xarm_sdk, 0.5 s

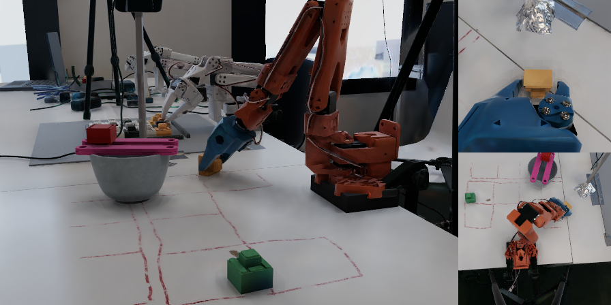R 139 -167 19, 43 -50 -75, -77 -64 0, 41. Camera 348 574 233, -30 -92 -25, -95 31 0
arm.set_servo_cartesian([138.6, -166.9, 18.7, -179.7, -41.2, -50.3])
arm.set_gripper_position(303)

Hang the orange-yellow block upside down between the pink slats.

arm.set_servo_cartesian([144.0, -170.2, 20.4, -182.1, -1.0, -50.3])
arm.set_gripper_position(312)
